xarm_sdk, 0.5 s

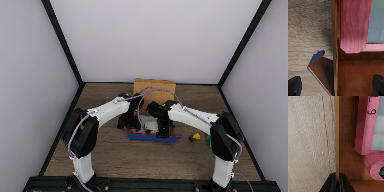R 243 -53 74, -2 0 -100, 100 -7 -2, 3. L 276 125 83, -2 1 -100, -6 -100 -1, 74. Camera -130 48 804, 68 0 -73, 2 -100 1
right.set_servo_cartesian([242.8, -53.4, 73.9, -178.8, 0.3, 86.3])
right.set_gripper_position(24)
left.set_servo_cartesian([276.0, 124.6, 82.5, -179.5, 1.1, -3.6])
left.set_gripper_position(708)

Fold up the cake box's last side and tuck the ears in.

right.set_servo_cartesian([240.9, -55.1, 72.9, -178.0, 0.4, 86.2])
right.set_gripper_position(0)
left.set_servo_cartesian([273.7, 126.2, 73.3, -179.7, 1.0, -3.5])
left.set_gripper_position(711)
